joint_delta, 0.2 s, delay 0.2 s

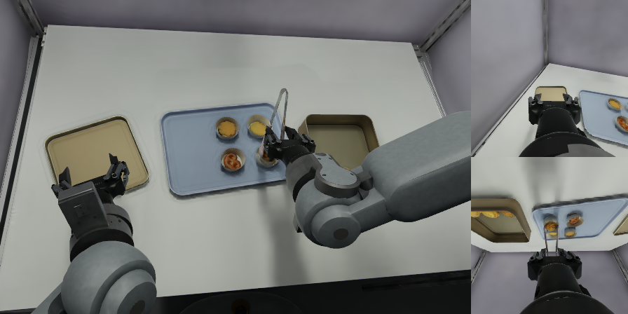R joints -161 -79 84 112 -65 -33 -81, 486 -6 119, 79 0 -62, 0 100 0, 39. L joints 103 -33 -27 -134 -73 10 -61, 407 367 137, 77 28 -57, 34 -94 1, 74. Camera 151 206 718, 41 -17 -90, -8 -99 15

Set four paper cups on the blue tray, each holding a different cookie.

R500499500499499500500515 L500500500500500500500501
